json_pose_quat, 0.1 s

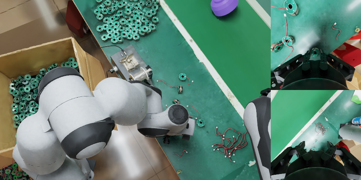R 330 -314 309, 1 1 -100, -100 1 -1, 85. L 259 -46 25, 0 0 -100, -100 -4 0, 32. Camera 31 42 1192, 31 8 -95, 24 -97 0
{"right": {"position": [0.330, -0.314, 0.309], "rotation": [0.008, -0.703, 0.711, 0.003], "gripper": 0.085}, "left": {"position": [0.259, -0.046, 0.025], "rotation": [0.002, -0.721, 0.693, 0.001], "gripper": 0.032}}

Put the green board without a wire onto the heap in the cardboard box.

{"left": {"position": [0.261, -0.036, 0.043], "gripper": 0.000}}
